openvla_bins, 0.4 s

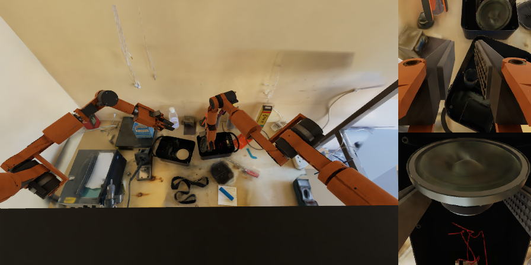R 51 66 944, -2 56 83, -15 -82 55, 67. L -141 -31 858, 66 30 69, 19 82 -54, 20. Base. Camera 886, 0 -55 -83

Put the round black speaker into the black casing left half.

129 120 117 128 128 128 210 128 128 128 128 128 128 77 128 128 128
